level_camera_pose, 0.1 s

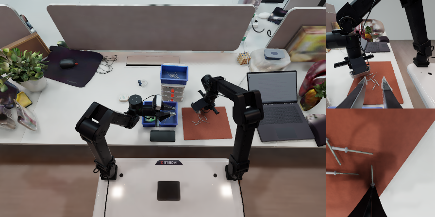R 256 920 518, 0 100 -1, -47 1 88, 2. L 51 764 413, 100 1 -1, -1 -2 -100, 21. Camera 937, 0 87 49, 100 0 0
R564730380500600499453501588002 L513691353600501499499498400021

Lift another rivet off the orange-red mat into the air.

R564729379500600499454501589000 L513691353600501499499498400022
